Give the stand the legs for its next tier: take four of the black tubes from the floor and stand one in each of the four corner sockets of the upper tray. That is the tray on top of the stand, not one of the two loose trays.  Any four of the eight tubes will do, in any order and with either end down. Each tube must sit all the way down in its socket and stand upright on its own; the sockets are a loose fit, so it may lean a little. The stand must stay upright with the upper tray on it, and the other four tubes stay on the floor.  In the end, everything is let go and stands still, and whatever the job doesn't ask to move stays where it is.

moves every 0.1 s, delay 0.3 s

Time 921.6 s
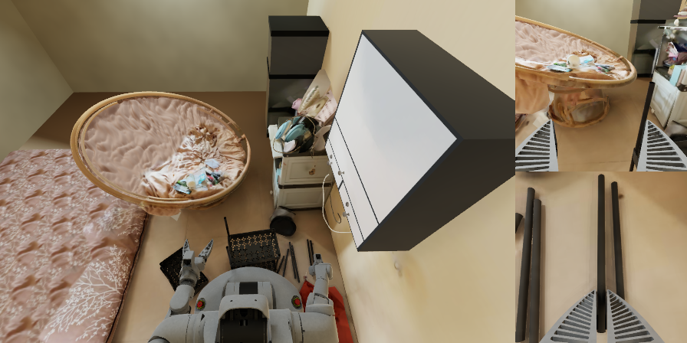C550 R593902370501595532600499500010e551773286 L424777366499540592600499501119e421751203

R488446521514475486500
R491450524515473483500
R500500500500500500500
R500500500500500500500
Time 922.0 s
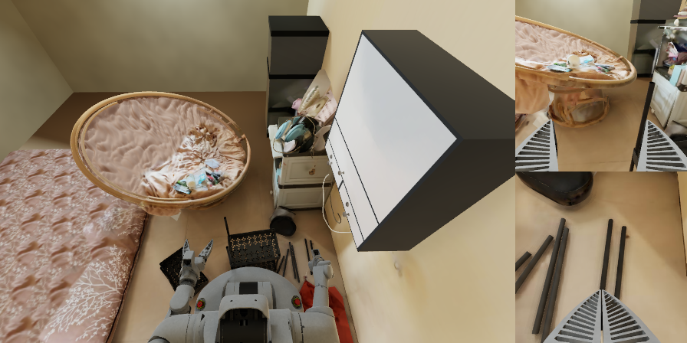C550 R590884376503589545597486522000e550776272 L424777366499540592600499501119e421751203

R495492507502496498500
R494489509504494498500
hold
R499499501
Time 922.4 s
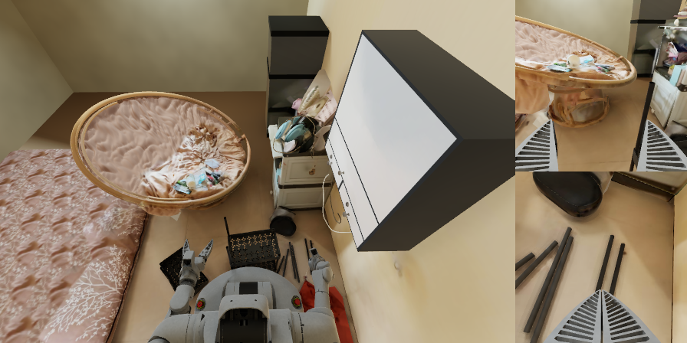C550 R588879379504587549593479530000e551776265 L424777366499540592600499501119e421751203

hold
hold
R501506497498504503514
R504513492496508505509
